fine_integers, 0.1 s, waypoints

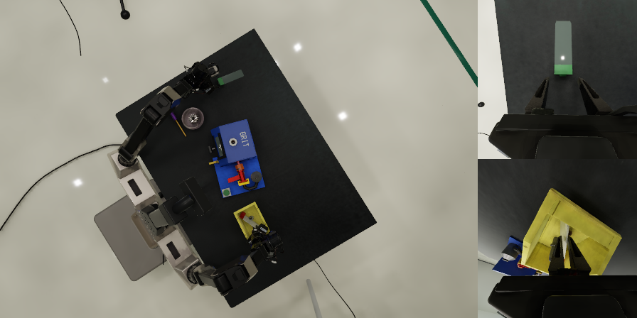R 315 -293 43, 15 27 -95, -90 -36 -25, 13. L 524 431 56, 64 -7 -76, -11 -99 0, 59. Camera 382 -31 1459, 3 5 -100, 85 -52 0
31517,-29296,4326,-23565,15588,310,1283,52441,43082,5554,29129,-1577,10635,5920

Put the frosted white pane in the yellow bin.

31016,-29981,6940,-23526,15579,314,1254,55183,42699,2653,29022,-1631,10790,5974
